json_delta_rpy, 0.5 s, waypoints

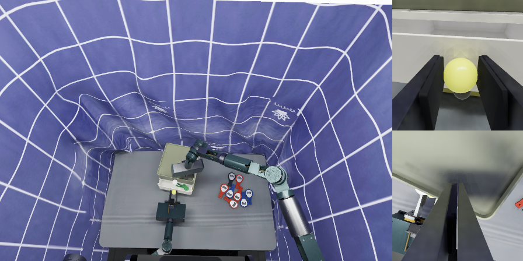R 459 48 251, 6 13 -99, 25 -96 -11, 0. L 393 112 108, 97 -4 -25, -4 -100 0, 26. Camera 74 -3 1414, 49 0 -87, 2 -100 1

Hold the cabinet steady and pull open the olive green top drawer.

{"right": {"position": {"x": 14.0, "y": -7.3, "z": -28.4}, "rotation": {"roll": -0.7, "pitch": -0.3, "yaw": 0.2}}, "left": {"position": {"x": 37.7, "y": -5.6, "z": 0.3}, "rotation": {"roll": -0.3, "pitch": -0.1, "yaw": -0.1}, "grip": 0.00}}
